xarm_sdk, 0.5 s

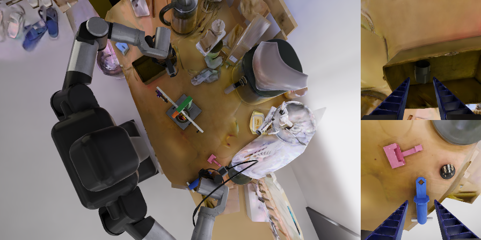R 309 -326 68, 7 1 -100, 16 -99 0, 54. L 387 342 68, 0 2 -100, -100 4 0, 49. Camera 281 -58 1347, 3 5 -100, 90 -44 1
right.set_servo_cartesian([308.7, -326.3, 68.2, 179.9, -4.0, 9.3])
right.set_gripper_position(442)
left.set_servo_cartesian([387.2, 341.9, 68.1, -179.8, 1.3, -92.5])
left.set_gripper_position(400)

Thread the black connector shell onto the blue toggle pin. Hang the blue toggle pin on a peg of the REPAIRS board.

right.set_servo_cartesian([307.0, -326.8, 38.1, 179.9, -3.8, 9.3])
right.set_gripper_position(443)
left.set_servo_cartesian([385.5, 341.9, 38.3, -179.4, 0.1, -93.1])
left.set_gripper_position(407)
